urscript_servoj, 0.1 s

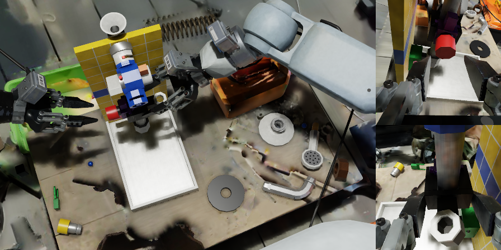R joints -19 43 -23 87 35 -13 -59, 489 -35 171, 6 87 -50, 100 -7 0, 50. L joints 2 -46 38 -66 -45 14 79, 501 71 192, -19 -85 -49, -96 6 26, 39. Camera 100 30 984, 35 -15 -92, -39 -92 0
servoj([-0.3268, 0.7446, -0.4059, 1.5102, 0.6150, -0.2252, -1.0216]) # right
rq_move(130) # right
servoj([0.0292, -0.8095, 0.6621, -1.1558, -0.7794, 0.2436, 1.3768]) # left
rq_move(157) # left

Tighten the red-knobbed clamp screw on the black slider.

rq_move(235) # right
servoj([0.0512, -0.8301, 0.6608, -1.1466, -0.7947, 0.2278, 1.3610]) # left
rq_move(156) # left
